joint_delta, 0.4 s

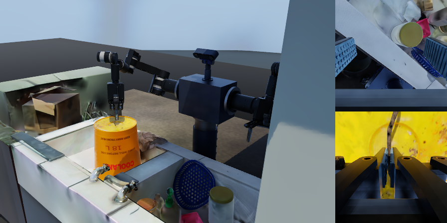R joints 27 59 -60 103 112 -19, 516 -305 181, 3 0 -100, 78 -63 2, 3. L joints -53 -4 -110 77 -125 118, 346 494 209, 27 -2 -96, 63 -75 20, 84. Torso joints 54. Base. Camera 1540 1020 818, -70 -63 -34, -67 74 0

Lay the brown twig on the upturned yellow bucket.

R495501492503496503497
